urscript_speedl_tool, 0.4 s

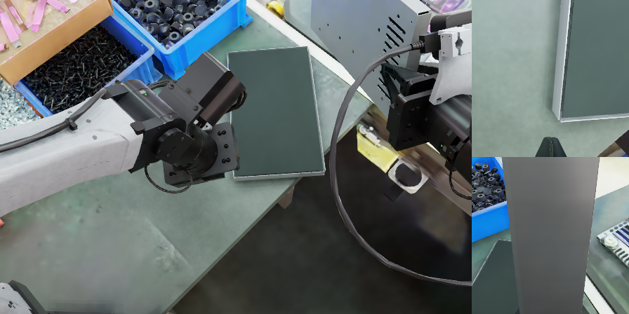R 156 453 288, -32 40 86, 95 9 31, 16. L -63 636 248, 23 96 15, 96 -25 12, 0. Camera 697, -5 92 38, 100 6 0

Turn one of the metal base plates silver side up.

speedl(in_tool([0.000, 0.000, 0.000, 0.00, 0.00, 0.00]), a=5) # right
rq_move(255) # right
speedl(in_tool([0.000, 0.000, 0.000, 0.00, 0.00, 0.00]), a=5) # left
rq_move(255) # left
